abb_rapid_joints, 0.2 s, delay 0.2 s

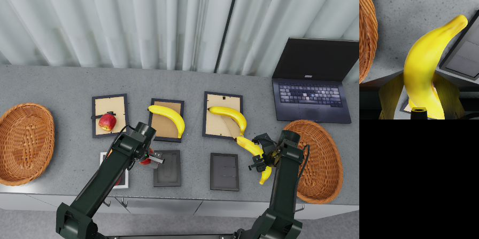R joints -25 90 71 -58 -7 -42, 302 -363 117, 24 2 -97, -31 95 -6, 40. L joints -27 96 81 -63 -1 -5, 315 93 134, 21 -10 -97, 37 93 -2, 65. Camera -8 2 1135, 43 -4 -90, -1 -100 4
T_ROB_R: MoveAbsJ [-25.4,90.0,70.6,-58.2,-7.4,-41.8], vmax, fine, tool0;
T_ROB_R: g_MoveTo 40.3;
T_ROB_L: MoveAbsJ [-27.1,96.0,81.5,-62.7,-1.2,-5.4], vmax, fine, tool0;
T_ROB_L: g_MoveTo 65.3;

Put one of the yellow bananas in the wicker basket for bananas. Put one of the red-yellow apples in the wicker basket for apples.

T_ROB_R: MoveAbsJ [-42.7,105.3,90.4,-64.2,-8.1,-45.1], vmax, fine, tool0;
T_ROB_R: g_MoveTo 22.0;
T_ROB_L: MoveAbsJ [-4.8,89.2,80.2,-68.5,-0.8,-0.2], vmax, fine, tool0;
T_ROB_L: g_MoveTo 46.9;
